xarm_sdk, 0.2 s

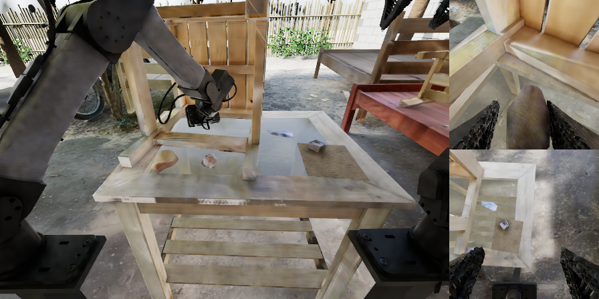R 273 -355 309, 45 1 -89, -1 -100 -1, 94. L 511 95 15, 74 33 -58, 39 -92 -4, 60. Camera -172 2 304, 85 0 -52, -1 -100 -1
right.set_servo_cartesian([272.6, -355.2, 308.9, -179.1, -27.0, -1.0])
right.set_gripper_position(850)
left.set_servo_cartesian([511.0, 95.3, 14.8, -176.3, -54.4, 19.7])
left.set_gripper_position(542)

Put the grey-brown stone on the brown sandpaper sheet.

right.set_servo_cartesian([272.5, -355.1, 309.0, -179.1, -27.0, -1.0])
left.set_servo_cartesian([512.2, 87.1, 15.8, -177.8, -54.0, 19.0])
left.set_gripper_position(468)
